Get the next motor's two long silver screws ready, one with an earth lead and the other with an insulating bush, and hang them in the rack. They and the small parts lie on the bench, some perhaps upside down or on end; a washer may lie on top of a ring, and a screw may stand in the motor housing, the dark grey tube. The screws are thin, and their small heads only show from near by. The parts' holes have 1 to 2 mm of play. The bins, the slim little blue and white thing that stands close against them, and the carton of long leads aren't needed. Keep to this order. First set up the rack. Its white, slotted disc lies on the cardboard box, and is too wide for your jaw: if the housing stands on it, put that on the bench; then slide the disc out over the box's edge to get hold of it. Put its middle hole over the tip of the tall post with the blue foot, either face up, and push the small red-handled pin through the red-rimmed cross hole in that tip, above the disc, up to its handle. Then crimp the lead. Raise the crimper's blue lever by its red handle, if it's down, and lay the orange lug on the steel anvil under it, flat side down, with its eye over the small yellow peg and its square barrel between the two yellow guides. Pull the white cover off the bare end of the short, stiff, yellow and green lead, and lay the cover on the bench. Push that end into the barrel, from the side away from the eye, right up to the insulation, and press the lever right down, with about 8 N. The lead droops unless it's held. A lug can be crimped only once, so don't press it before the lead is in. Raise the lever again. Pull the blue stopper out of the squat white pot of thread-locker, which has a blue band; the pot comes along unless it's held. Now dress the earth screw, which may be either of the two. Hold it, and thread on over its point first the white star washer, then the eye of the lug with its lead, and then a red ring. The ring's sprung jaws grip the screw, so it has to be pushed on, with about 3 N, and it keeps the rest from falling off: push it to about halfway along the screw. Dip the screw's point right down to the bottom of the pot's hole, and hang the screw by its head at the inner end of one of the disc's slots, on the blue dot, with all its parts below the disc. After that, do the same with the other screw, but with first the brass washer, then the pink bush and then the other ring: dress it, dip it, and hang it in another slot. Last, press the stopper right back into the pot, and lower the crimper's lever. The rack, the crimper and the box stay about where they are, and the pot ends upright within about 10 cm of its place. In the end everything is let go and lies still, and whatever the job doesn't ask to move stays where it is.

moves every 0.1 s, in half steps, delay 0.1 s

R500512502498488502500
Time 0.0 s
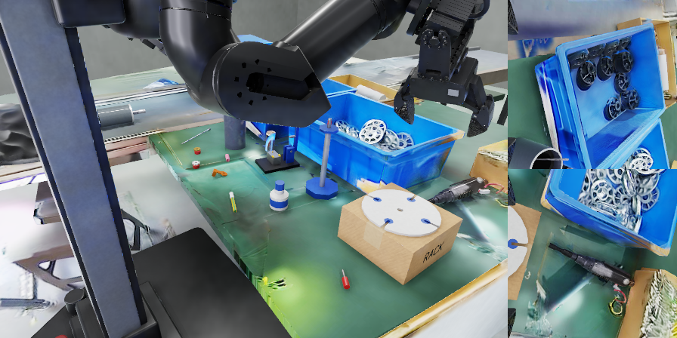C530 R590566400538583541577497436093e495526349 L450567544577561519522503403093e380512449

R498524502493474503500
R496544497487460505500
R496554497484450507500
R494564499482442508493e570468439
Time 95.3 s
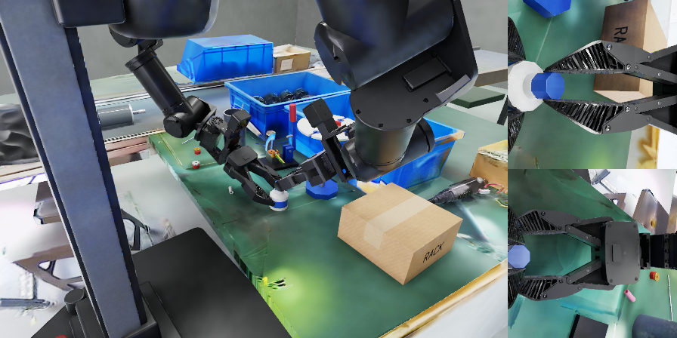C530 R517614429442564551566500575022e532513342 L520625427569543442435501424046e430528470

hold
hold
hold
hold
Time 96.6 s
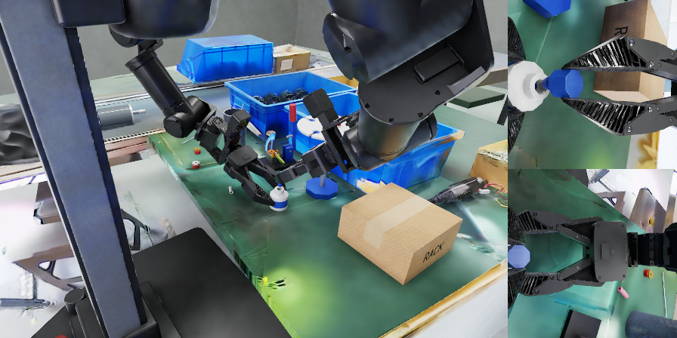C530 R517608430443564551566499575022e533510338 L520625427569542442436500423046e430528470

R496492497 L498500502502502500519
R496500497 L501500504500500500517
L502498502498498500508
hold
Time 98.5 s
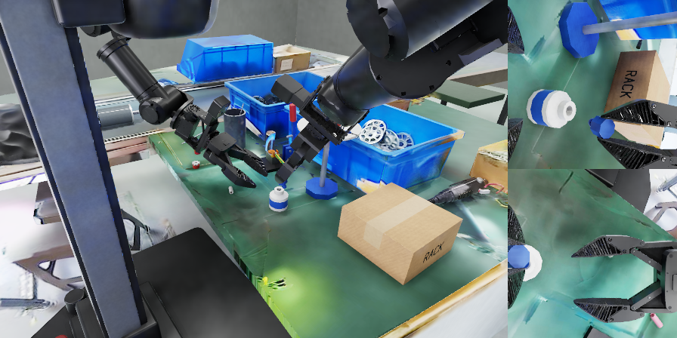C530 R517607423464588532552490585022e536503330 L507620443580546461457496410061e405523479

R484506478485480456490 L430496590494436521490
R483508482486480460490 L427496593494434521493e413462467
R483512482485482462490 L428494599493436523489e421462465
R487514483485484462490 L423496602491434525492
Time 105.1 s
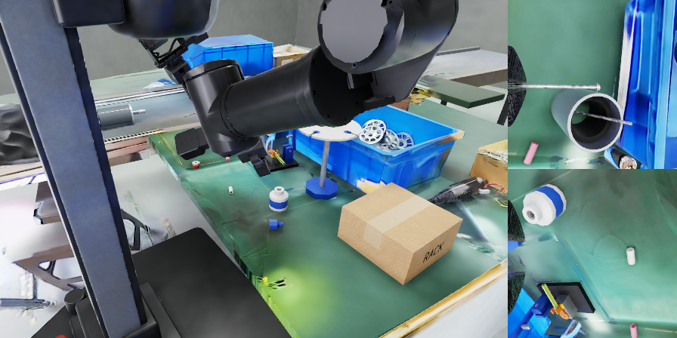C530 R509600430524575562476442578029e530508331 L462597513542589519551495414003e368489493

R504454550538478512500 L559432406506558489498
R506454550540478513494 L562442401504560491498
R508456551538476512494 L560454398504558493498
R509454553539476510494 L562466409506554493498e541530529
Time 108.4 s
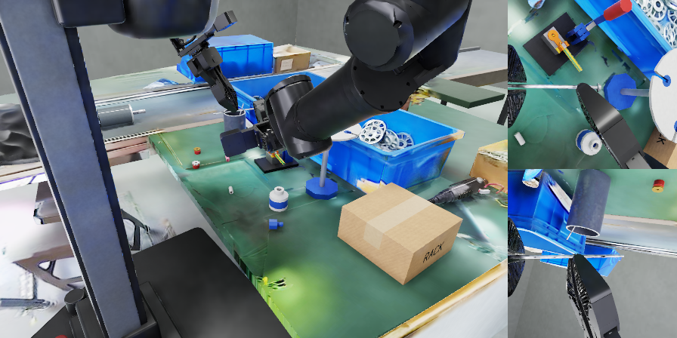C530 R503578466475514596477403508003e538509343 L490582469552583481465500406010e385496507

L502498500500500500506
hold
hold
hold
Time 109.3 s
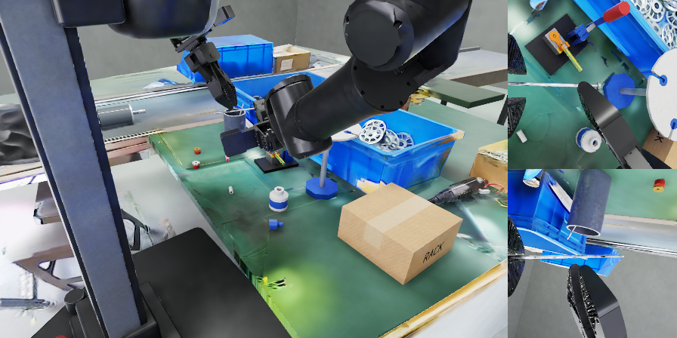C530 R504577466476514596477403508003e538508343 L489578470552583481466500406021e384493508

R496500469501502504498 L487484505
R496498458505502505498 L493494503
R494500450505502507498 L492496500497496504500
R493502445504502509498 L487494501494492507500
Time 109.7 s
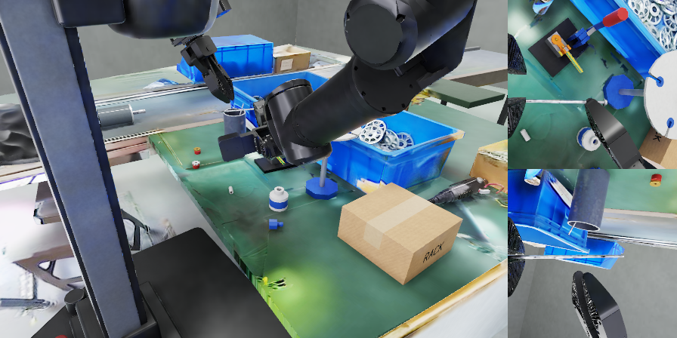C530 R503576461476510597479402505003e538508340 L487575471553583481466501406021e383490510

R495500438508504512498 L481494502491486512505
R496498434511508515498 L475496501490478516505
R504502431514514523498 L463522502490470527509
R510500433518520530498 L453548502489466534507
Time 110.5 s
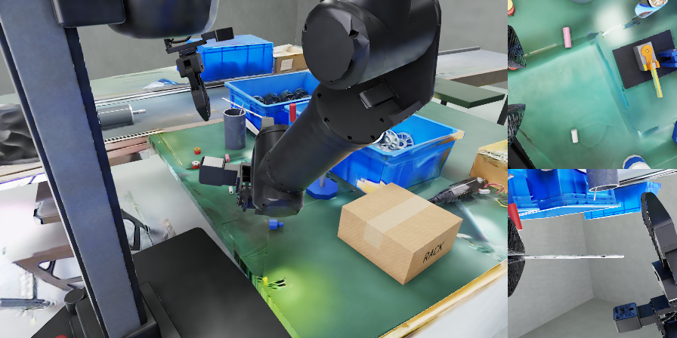C530 R510575440504481598515403481003e526513336 L469591473522597490504488401035e386508494

R529522547511528525498 L454598513508490528500e538522504
R522520552507522518498e450536545 L457592520511496525500
R513514544506516511498e458526536 L470570514510498519500
R513512535504514509498 L479554504505500513500e528508512
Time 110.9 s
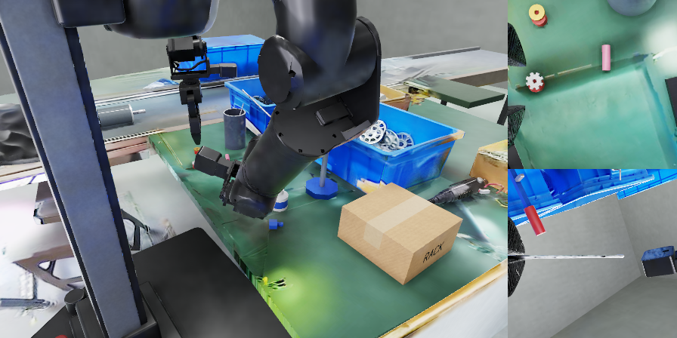C530 R515579448523476594525408470003e517521344 L462608477506600498513497401037e393513491

R506508520501506504498 L487528503503500507500e516498520
R500502508 L489512506
L493502503
L496502501
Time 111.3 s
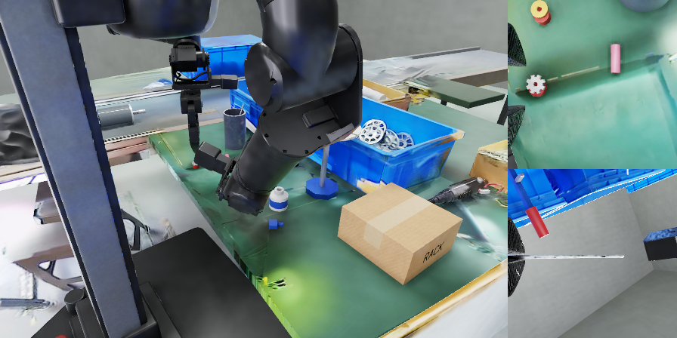C530 R517580452530476592527409467003e513523348 L459615478501600500514500401037e396515492

L496502501
L498502502
L497502504
hold
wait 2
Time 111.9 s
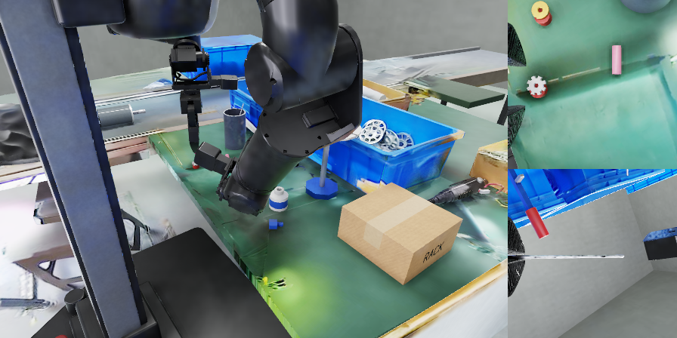C530 R517580452529476592527409468003e513523348 L459615478500600500514500401037e396515492

hold
L500518500
L500538500
L498548498
L499548496
L499534494
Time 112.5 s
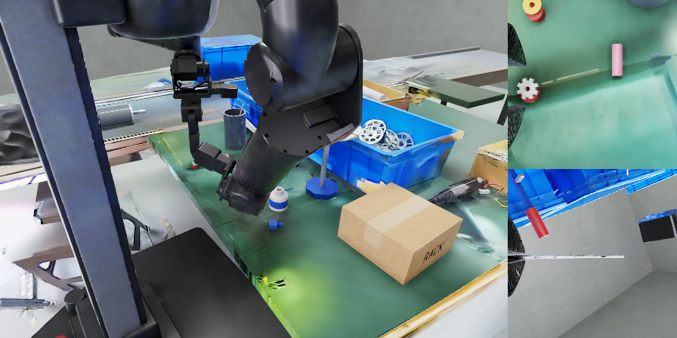C530 R517580452529476592527409468003e513523348 L459622479500600501514501401037e398515493

L499520496
L503508496
L503502496
L505500495500500500463
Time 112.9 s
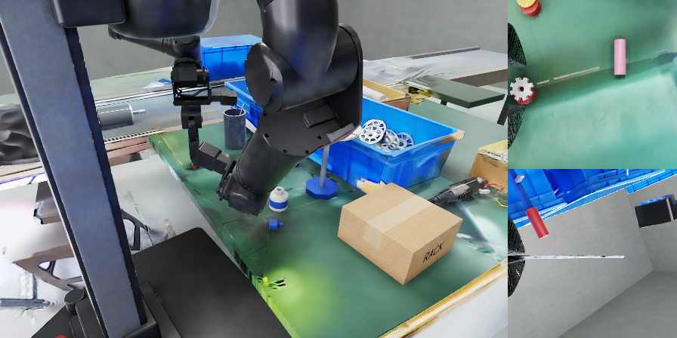C530 R517580452529476592527409468003e513523348 L458626479500600501514501401037e399516493

L505500495500500500463
L503500495500500500472e505498507
L501500496498500500478e502498509
L498500502500500500478
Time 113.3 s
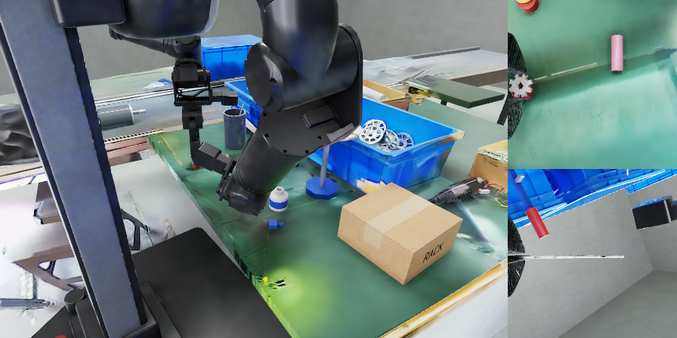C530 R517580452529476592527409468003e513523348 L459626478500600500514500401023e399516493

L499500504502500500478
hold
hold
hold
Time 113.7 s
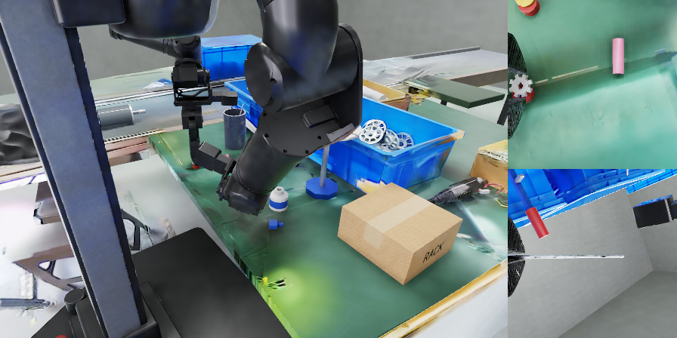C530 R517580452529476592527409468003e513523348 L459626478500600501513501401023e399516493

hold
hold
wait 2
L504484501498502498490
L508466502497504493490
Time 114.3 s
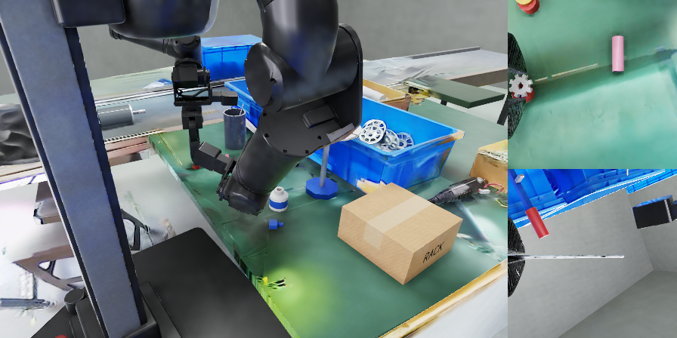C530 R517580452529476592527409468003e513523348 L459626478500600500513500401023e399515494

L517450506495514485490
L523442505491520476490
L533430507489528467490
L536424505487534463490
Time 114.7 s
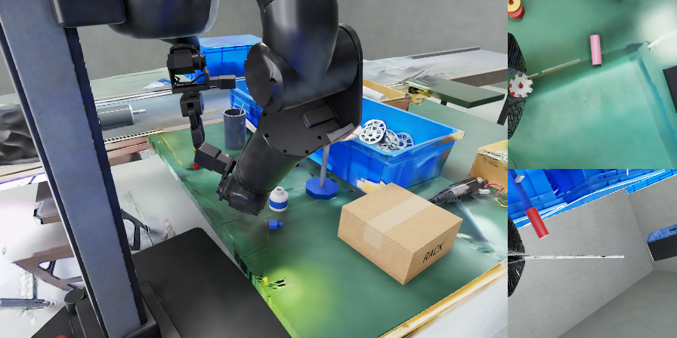C530 R517580452529476592527409468003e513523348 L465616478514599494503493400023e394507501

L538418504486538458490
L536416502484538458490
L532420503486536460490
L532424505485536462490
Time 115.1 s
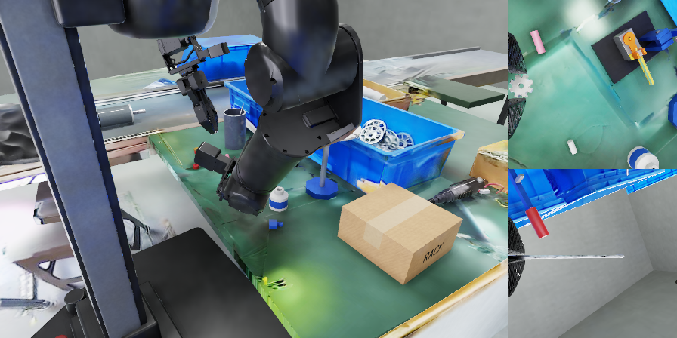C530 R517580452529476592527409468003e513523348 L475599478540588476474486404023e388489514

L532426503485536462490
L533428509487534463490
L534428511487532463490
L538426512486532460490
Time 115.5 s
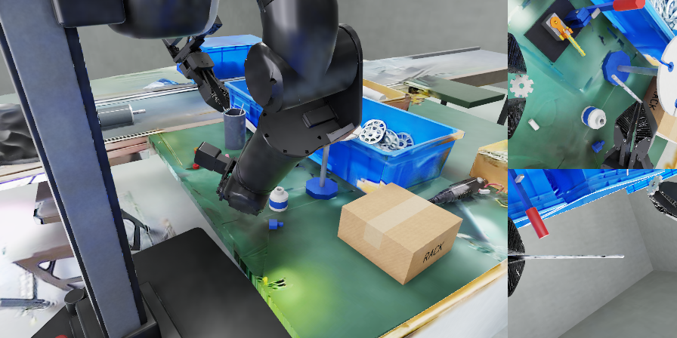C530 R517580452529476592527409468003e513523348 L484582477555570454447487417023e386478519

L538430512488532461490e498524489
L540436514489528463490e502544482
L537452508490520471490
L535470501492514478490
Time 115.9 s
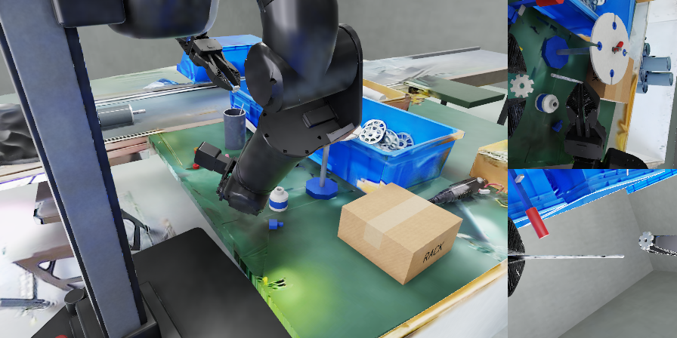C530 R517580452529476592527409468003e513523348 L491568477558549435427496432023e386481518

L530486494497508487490
L525500489499502494490
L512502492
L503502495
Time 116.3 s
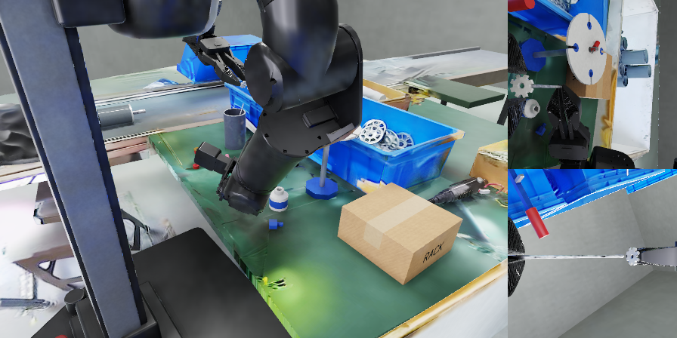C530 R517580452529476592527409468003e513523348 L496565476558542431423500436023e388488515

hold
hold
L505506495
L510512490
L508508491
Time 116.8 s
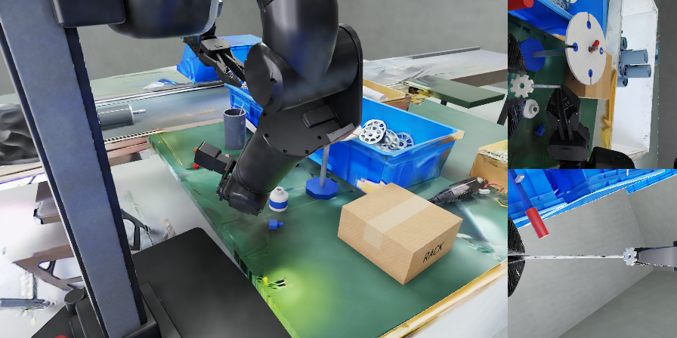C530 R517580452529476592527409468003e513523348 L496565476558542431423500436023e389489515

L503504496
hold
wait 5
L500502498500502500490
hold
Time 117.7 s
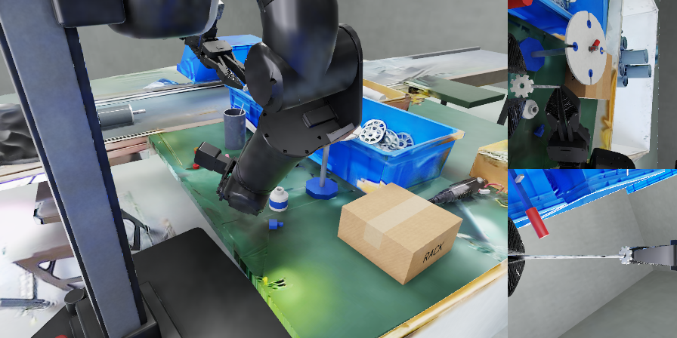C530 R517580452529476592527409468003e513523348 L497567475558542430423500436023e389491514

L503502496
L503502496
L506502493
L508502491
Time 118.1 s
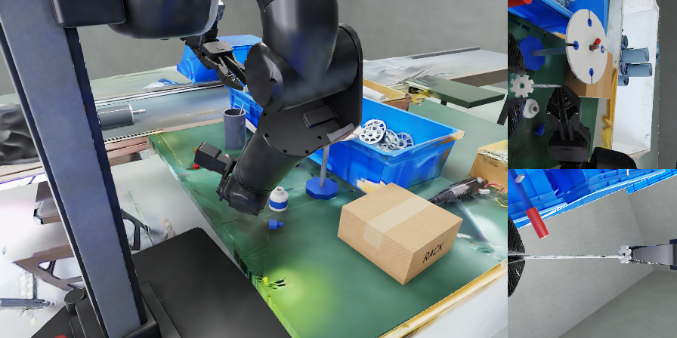C530 R517580452529476592527409468003e514523348 L498567474558542430423500436023e389491514

L506502491
R496498501 L504500493
R493498503 L501498494
R493498503 L501498494
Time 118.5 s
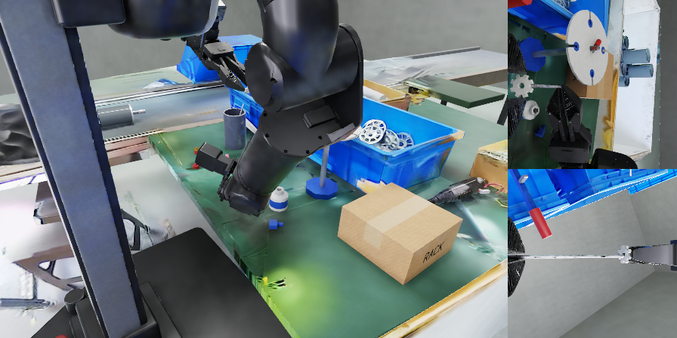C530 R518581452530476592526409468003e514523348 L498568474558543431423501436023e390492514

R493498503 L501498494
R493498503 L501498494
R493498503 L499498494
R493498503 L499498494
R493498503 L501498494
R493498503 L501498494
R493498503 L499498494
R493498503 L499498494
R493498503 L501498494
R493498503 L496494501
R493498503 L488490508
R496498501 L491492506
L497496504
R503502496
R503502496
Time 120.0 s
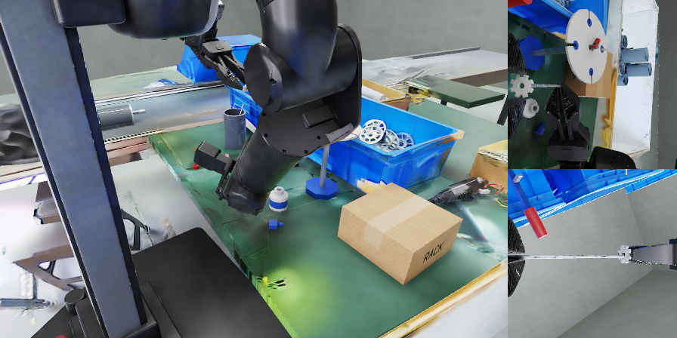C530 R516580453529475592527409467003e513523349 L497567474558542430423500436023e389491514

R503502496
R502502498
R504502499
R504502499
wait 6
L500502498
L501502496
L503502496
L503502495
L506504491
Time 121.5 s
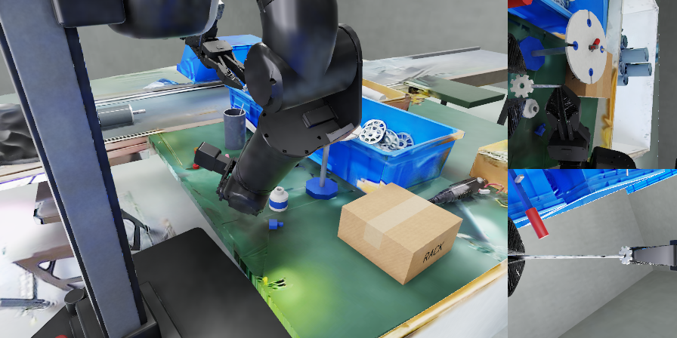C530 R517580452529476592527409468003e513523348 L497567475558542430423500436023e389491514

L508506489
L506504493
L503502496
hold
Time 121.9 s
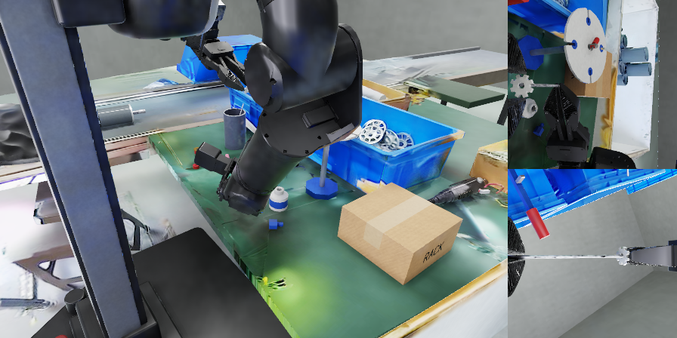C530 R517581452529476592527409468003e513523348 L498567473558542430423500436023e390492513

hold
L505502497
L506504493
L505504495
L503502496
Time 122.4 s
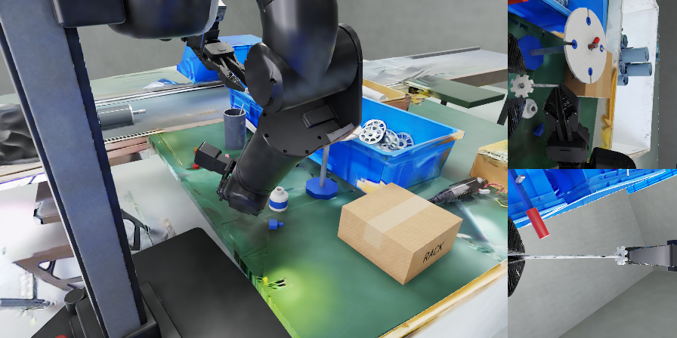C530 R517580452529476592527409468003e513523348 L499567473558542430423500436023e390493513

hold
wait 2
L508506491
L514510482
L525518468
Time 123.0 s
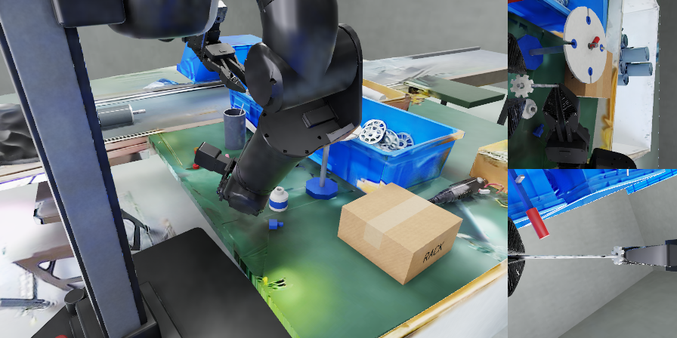C530 R517580452529476592527409468003e513523348 L500568472558542430423500436023e391494512

L533524460
L533522458
L530518465
L518510481500500500515
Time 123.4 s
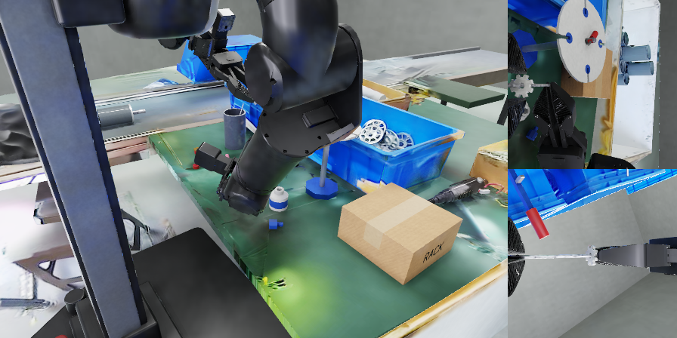C530 R517580452529476592527409468003e513523348 L505573464558542430423501436023e394500509

L508504493500500500515
L502500500500500500513
L500500500500500500506
hold
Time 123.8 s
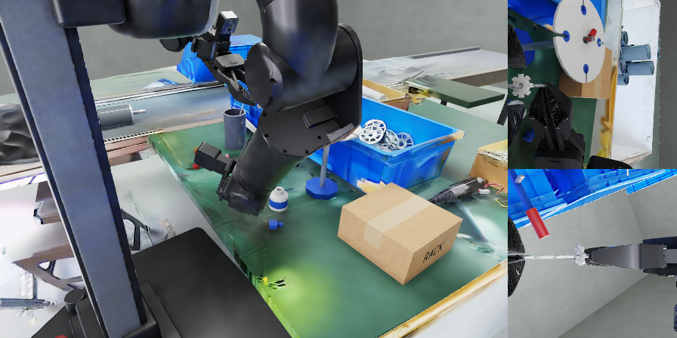C530 R517580452529476592527409468003e513523348 L507573463558542430423501437036e395502508

hold
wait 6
L483488523
L464474544
L449466567500496500500
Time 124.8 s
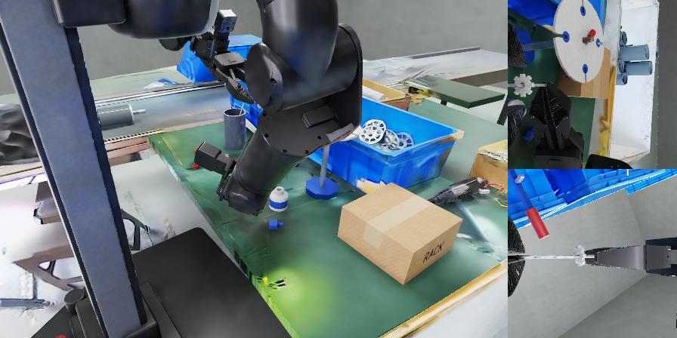C530 R517580452529476592527409468003e513523348 L505572465558542430423500436036e393500509

L442462572498494500500
L449472567495484497500
L461482559489474494500
L465496552481462494500e461486480
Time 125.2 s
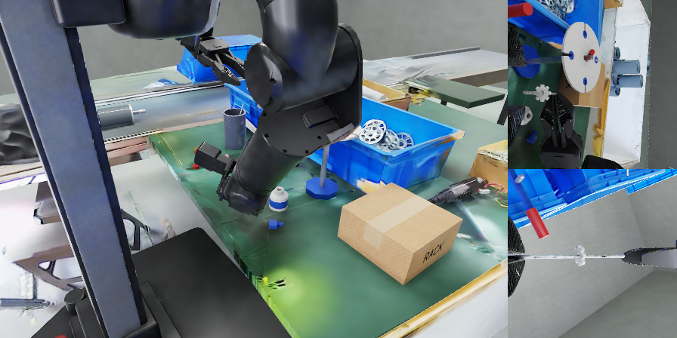C530 R517580452529476592527409468003e513523348 L497564477563538433427501432036e388489514

L471502551477452493500
L476506548473444492500
L476508544471442494500
L480512539468440495500
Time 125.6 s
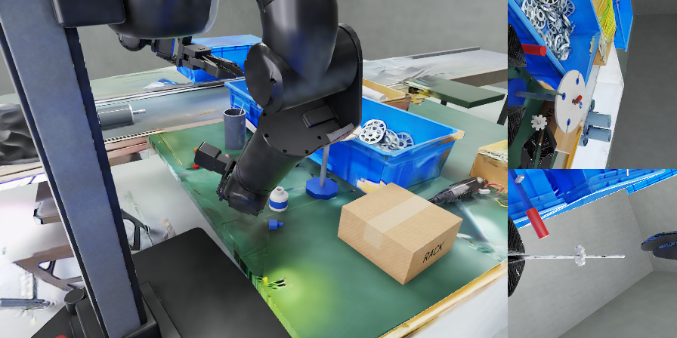C530 R517580452529476592527409468003e513523348 L492563489587522456457490410036e380489507

L485514534466440497500
L492518527463440500500
L497520522463440502500
L501520515462442506500e473524425
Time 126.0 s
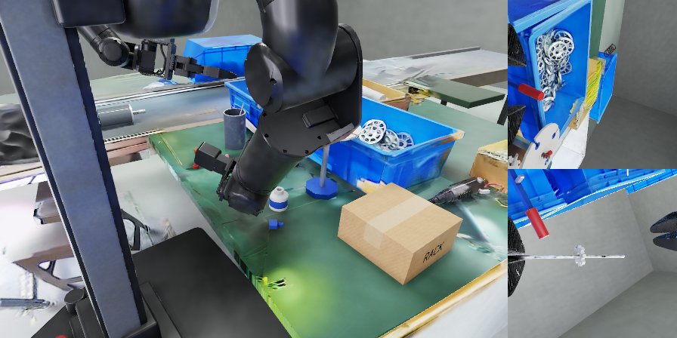C530 R517580452529476592527409468003e513523348 L490566497598516489494471404036e374493497

L504522511460444508500e477522426
L510520512459446510500
L512522509459448512500
L516524503456450515500
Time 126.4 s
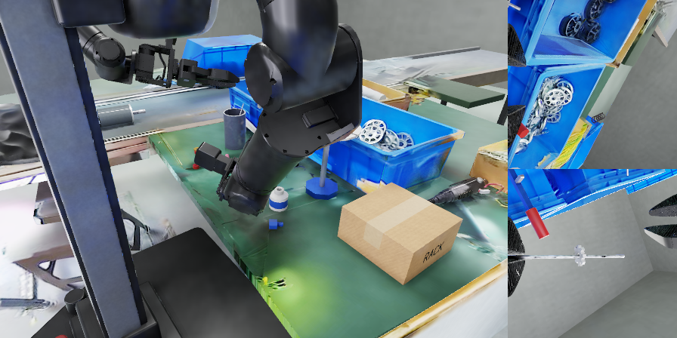C530 R517580452529476592527409468003e513523348 L490571501594524524534448422036e370498484

L518526500453452519500
L523524499453458521500
L529524500453460521500
L531526500452462523500e536546465
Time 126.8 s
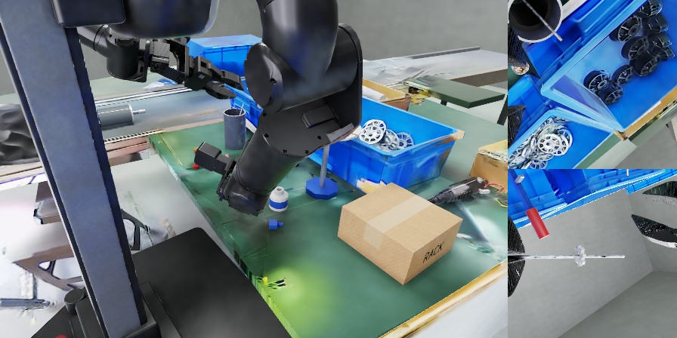C530 R517580452529476592527409468003e513523348 L492580502573554543568436464036e373504476

L535526497450466524500e552556468
L542528496450470526500
L548530496450472526500
L553540489449476528500
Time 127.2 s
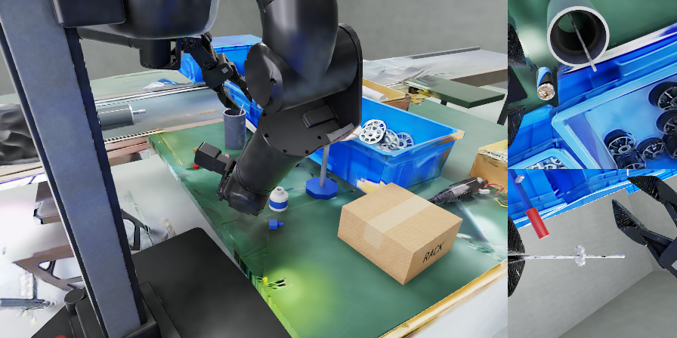C530 R517580452529476592527409468003e513523348 L496588499551579534584445501036e381513471

L554548485447480530500
L557550479449486530500
L560550478451488529500
L554546475458492524500
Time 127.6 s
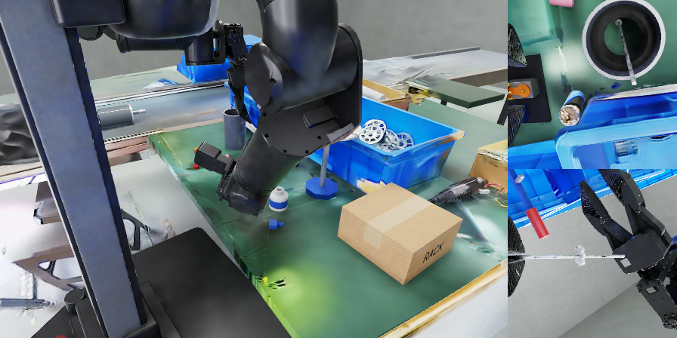C530 R517580452529476592527409468003e513523348 L506600493524597501592477532036e407525474

L548542477465496521500
L534532483474498517500e575496540
L527524487481498510500e556490542
L511514498494500507500
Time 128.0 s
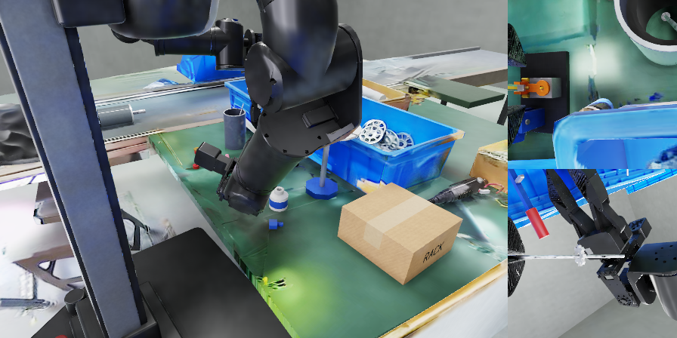C530 R517580452529476592527409468003e513523348 L514608487511597478593498537036e426527479

L502506502
hold
hold
hold
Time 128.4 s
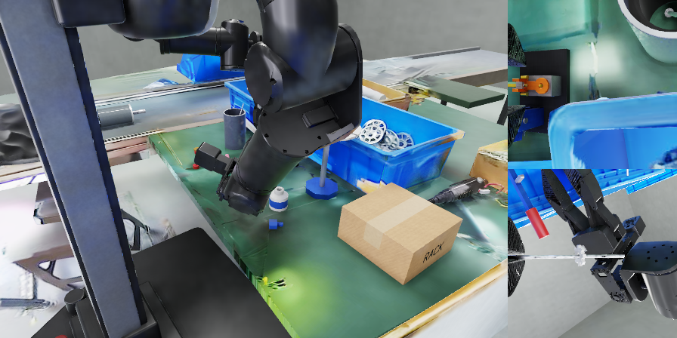C530 R517580452529476592527409468003e513523348 L515609487509597476593500537036e429526481

L501520496
L501538494
L500548490
L502548490e515494517
L502534492e510492522
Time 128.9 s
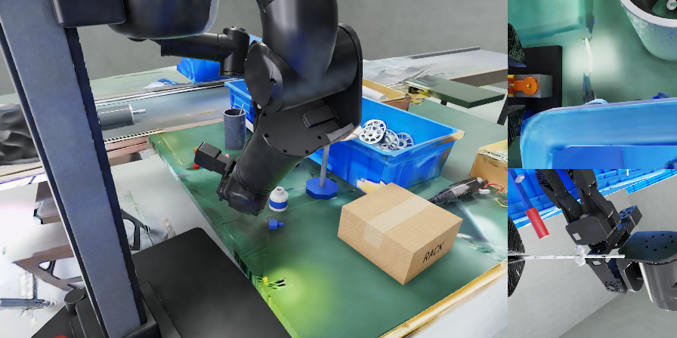C530 R517580452529476592527409468003e513523348 L516616486510597476592500538036e431526481

L495522503
L497510504
L500504502
L502500500498500498464
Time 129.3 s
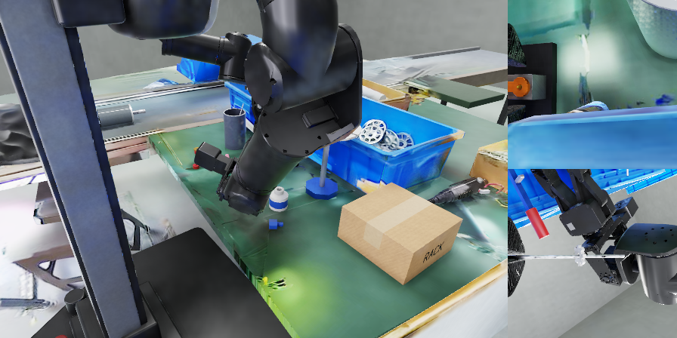C530 R517580452529476592527409468003e513523348 L516620486509597476593501538036e432525483

L502500500498500498464
L497500504500500500473
L497500504500500500481
L497500504500500500481
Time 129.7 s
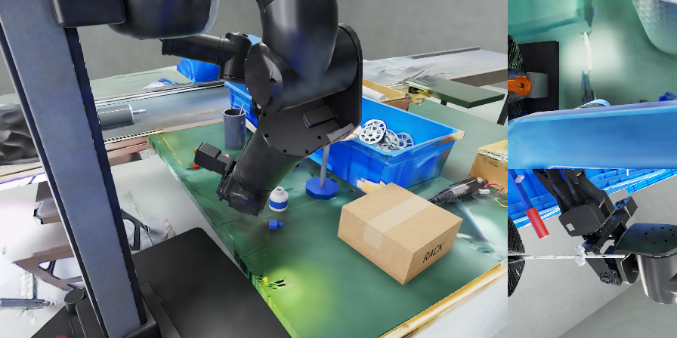C530 R517580452529476592527409468003e513523348 L516620485510597476593500537019e432525483

L497500504500500500481
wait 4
L500496500
L500490500
L498482502
L495478503
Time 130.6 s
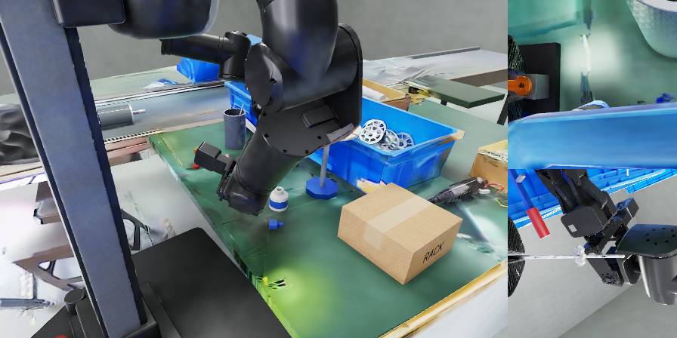C530 R517580452529476592527409468003e513523348 L515619486510597476593500537019e431525484

L486468507500502498490e472492525
L478462510501504496490e461490531
L473452511506518491490
L477442501509526488490
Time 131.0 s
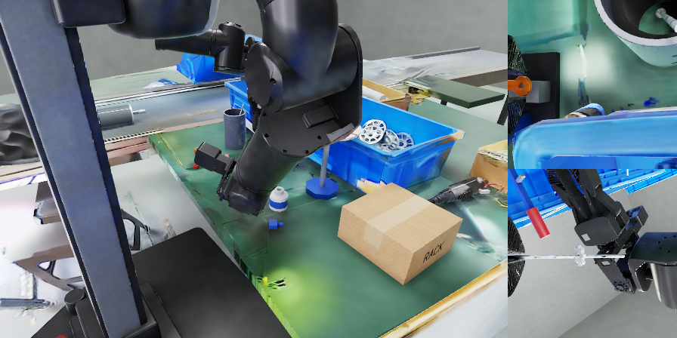C530 R517580452529476592527409468003e513523348 L513613488510597476593499537019e426524488

L484430497513538478490
L488422491516548473490
L483420492519556469490
L486420491519560467490
